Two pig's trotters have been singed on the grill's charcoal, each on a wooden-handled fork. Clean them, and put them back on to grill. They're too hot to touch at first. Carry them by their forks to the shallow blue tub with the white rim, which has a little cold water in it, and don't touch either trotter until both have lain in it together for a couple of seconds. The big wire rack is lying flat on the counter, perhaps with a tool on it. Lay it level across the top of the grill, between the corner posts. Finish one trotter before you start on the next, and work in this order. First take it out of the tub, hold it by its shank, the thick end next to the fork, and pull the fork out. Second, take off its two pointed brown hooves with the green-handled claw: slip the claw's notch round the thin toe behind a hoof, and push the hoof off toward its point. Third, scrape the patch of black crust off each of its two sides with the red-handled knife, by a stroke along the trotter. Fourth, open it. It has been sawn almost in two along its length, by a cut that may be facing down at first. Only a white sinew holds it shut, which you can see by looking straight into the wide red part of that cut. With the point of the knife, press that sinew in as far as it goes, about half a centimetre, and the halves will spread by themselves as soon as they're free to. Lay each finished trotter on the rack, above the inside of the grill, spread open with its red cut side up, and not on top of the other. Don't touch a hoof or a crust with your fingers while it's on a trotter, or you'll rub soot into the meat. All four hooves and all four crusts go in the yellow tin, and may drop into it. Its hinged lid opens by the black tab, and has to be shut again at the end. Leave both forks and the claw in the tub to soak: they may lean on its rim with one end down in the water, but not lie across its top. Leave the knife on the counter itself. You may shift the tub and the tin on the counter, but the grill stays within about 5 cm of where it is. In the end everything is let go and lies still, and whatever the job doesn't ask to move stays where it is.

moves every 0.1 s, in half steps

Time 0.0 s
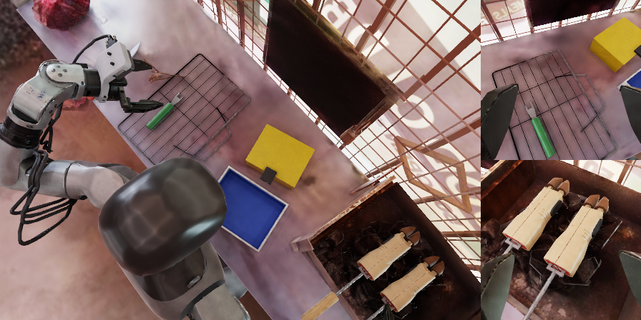C575 R573659225526559577593507463082e521647186 L461659332579557523531495405082e403647288

R511500515497502489460 L518520486500506492460
R520500529493504478460 L537538471500514482460
R522500536491504474474 L545548462500518479462
R519502536490506472493 L551552460498522482481
R519500536491506471500 L557552460498524485492
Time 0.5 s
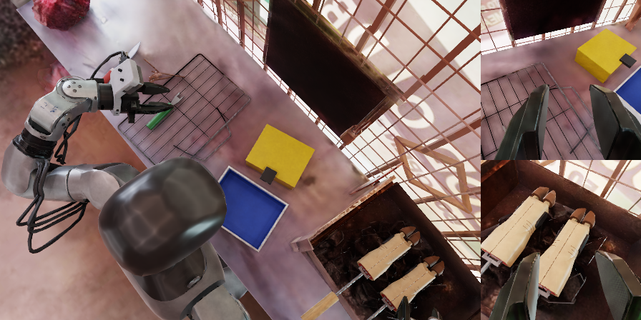C575 R578659230539558572591489459042e521649187 L468666327588545515521491403032e403658286

R515500532493506472500 L556546461496524486500
R513498528493506472500 L559542461495526488500
R510496525491506471500 L564538461495528488500
R508494524493506472500 L561532461495528490500
R507494519494506471500 L564530458496530496500
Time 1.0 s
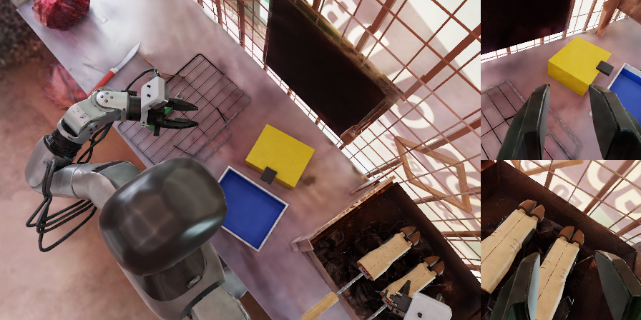C575 R580659236553552567585469457042e521654187 L481673320594535497502487401031e407666290

R505494515493506469500 L567528455496530499500
R504492514493506469500 L567526455497530500500
R502490513493506469500 L564528450499530507500e526492561
R501492511494506468500 L565528445501530514500e533478572
R499492507493506469500 L556526449501526514500
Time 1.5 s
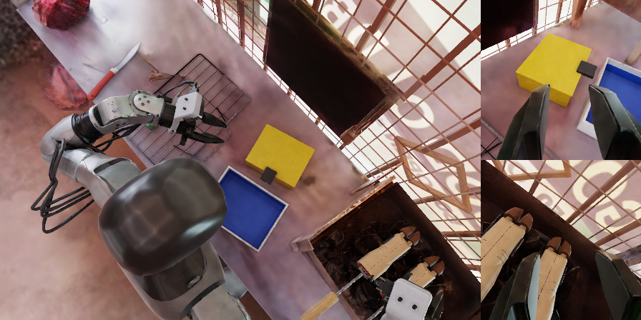C575 R581658238567541562573450455042e519658187 L495679311589540478482488402031e414666304

R496490507494506465500 L553526443501524517500
R493488507494508462500 L550532440506524524500
R495490506495506469500 L535528448504520522500
R490486505494504468500 L529536446504518525500
R489486503495506463500 L535542443507516528500
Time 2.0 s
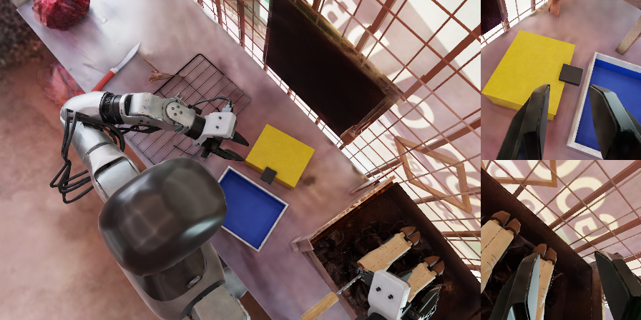C575 R579656239578527557557432454042e515662186 L507682302580552470469492405031e426661317

R489490503495504469500 L524536452508516524500
R486486504497504468500e474504490 L517554448506516529500
R483484501497504465500e468502488 L524558449510516531500
R482486502497502470500 L526542453513518525500
R479482503500502467500 L520554456514518529500
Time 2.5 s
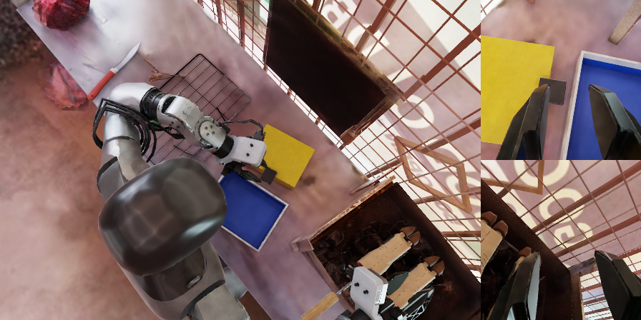C575 R577654239584510553539420454042e508664184 L515690292567566465459494409031e447664324

R477482499499502465500 L529552459519518527500
R477486499500502467500 L533538460517518520500
R472482499500500467500 L532544467518518522500
R464480498504498466500 L538542467519520517500
R464484495504498469500 L542534468519520514500
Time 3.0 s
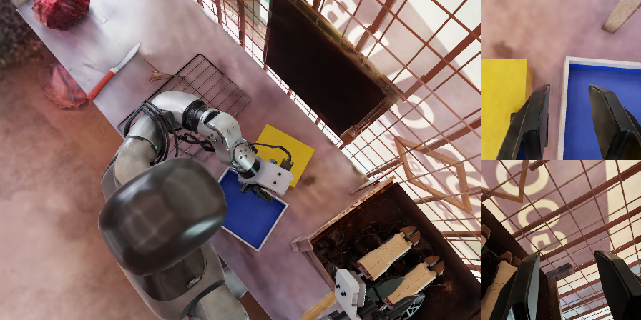C575 R572651237585489551518414452042e499667183 L523699281551578464447496416031e467666322

R451480492509492468500 L525520490515510508500
R440480487514488467500 L511506502509504502500
R426482477523482475500 L504494504505502497500
R418480481529474483500 L506490500504502496500
R441484488521478492500 L507488498502504494500e502480507
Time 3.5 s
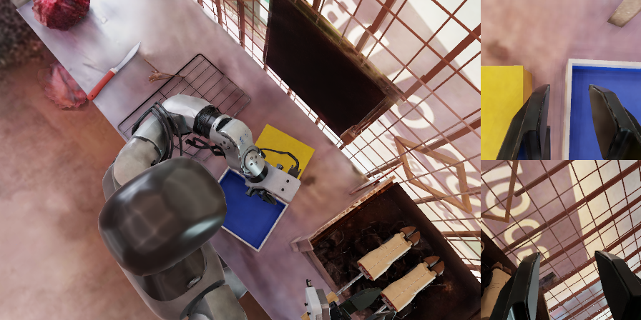C575 R559649232577468555508419442042e483666183 L525702281547582467445497416031e471666320

R448488489523478501500 L507486498502504494500e502478507
R450498485525476514500 L505486497501504496500
R445508478530476524500 L502488491
R448508480530476529500 L504486496
R452512482529478534500 L505486497
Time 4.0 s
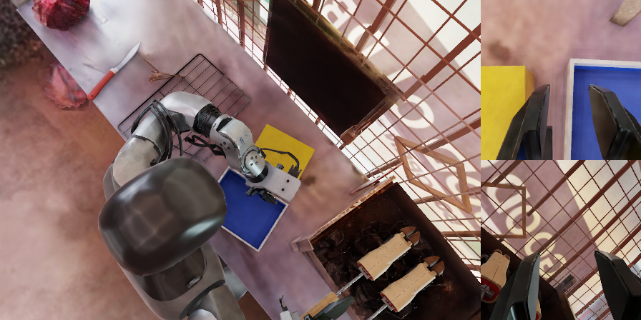C575 R549650228572468562527431433042e474660183 L525702282547582467445498416031e471665321

R455516481529480537500 L505486497
R459522480526486540500 L505486497
R461526481525490541500 L505486497501502496500
R463530481521494543500 L505486497501502496500
R463530481520498544500 L505486497501504496500
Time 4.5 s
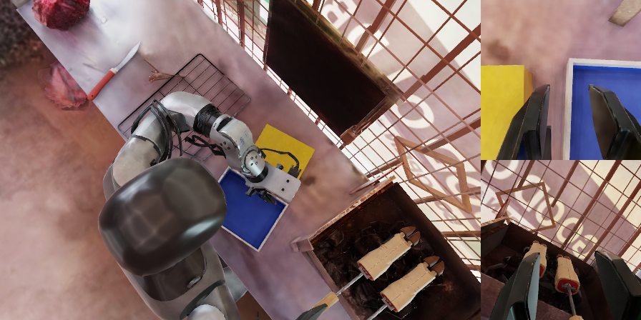C575 R540656224574481565551453428042e467649184 L525702281546582467445497416031e471665321

R466534481515502546500 L505486497502504494500
R468536482513504546500 L507486498502504494500
R468536485511506545500 L507486498502504494500
R469538483510508546500 L507486498502504494500
R480524490507506531500 L507486498502502494500
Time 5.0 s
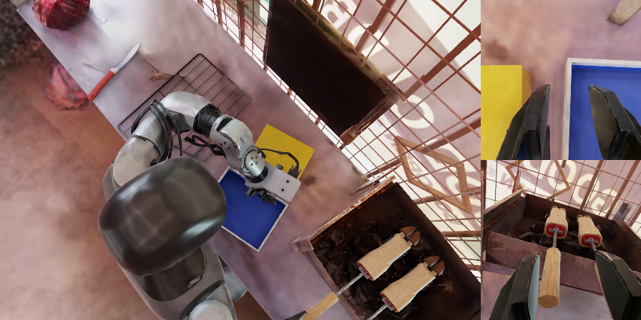C575 R533664220578503563561475425042e464636186 L525702281546582466445497417031e471665321

R483524493506508527500 L507484498502502494500
R483524493503508527500 L507484498502502494500
R481528488502510531500e506458508 L505484497501504493500
R487518491503508521500 L507484495500504494500
R490514494504508517500 L507484495501504493500
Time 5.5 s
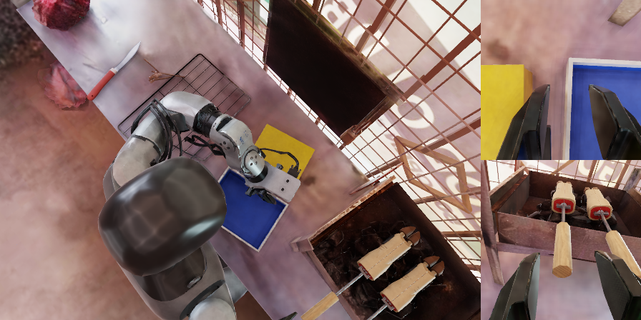C575 R530669219578516561563486423042e465630187 L525702281546582467445497416031e471665321

R491512492504510514500 L507486495502504494500
R490516491502510518500 L507486498502504494500
R490518491501508520500 L505486497501504496500
R488518492501508520500 L507486498502504494500
R488516492502508518500 L507486498502502494500
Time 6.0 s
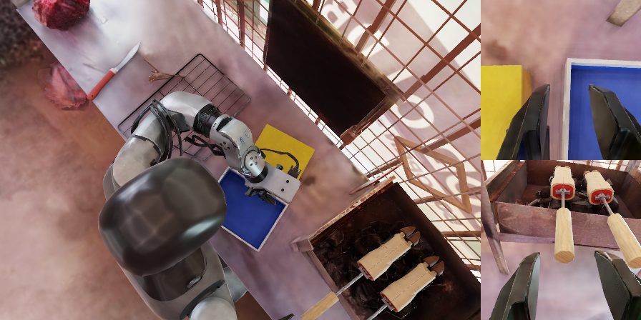C575 R529672218578524558561492421042e466627188 L525702281546582466445497417031e471665321

R490510494502508513500 L508486500502502494500
R494506495502506507500 L507486498502502494500
R496504496502504504500 L507486498502504494500
R496504496502504504500 L507486498502504494500
R496502496502504504500 L507486498502504494500
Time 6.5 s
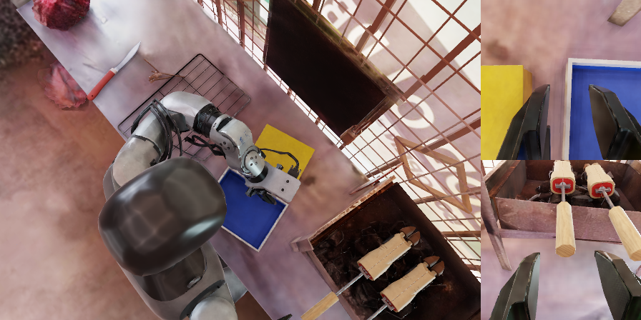C575 R528672218578526557561494421042e466626188 L525702281546582467445497416031e471665321

R496502496502504504500 L507486498502504494500
R496502496502506504500 L507486498502502494500
R496502496502506504500 L505488497
R496502496502504504500 L505490497
R497502497 L504490496
